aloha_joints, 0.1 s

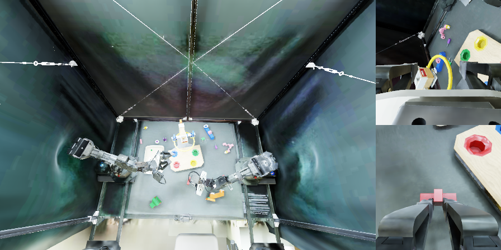R joints 24 8 35 106 -30 -76, -84 -28 79, 21 68 -70, 95 -30 -1, 9. L joints -17 -29 42 64 37 -6, 26 100 277, 32 -84 -44, -45 28 -85, 60. Camera -218 19 1240, 44 -2 -90, 1 -100 2
[-0.289, -0.503, 0.738, 1.111, 0.649, -0.103, 0.98, 0.412, 0.136, 0.603, 1.855, -0.523, -1.330, 0.15]

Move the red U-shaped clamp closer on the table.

[-0.289, -0.503, 0.738, 1.111, 0.649, -0.103, 1.00, 0.414, 0.151, 0.612, 1.844, -0.511, -1.325, 0.00]
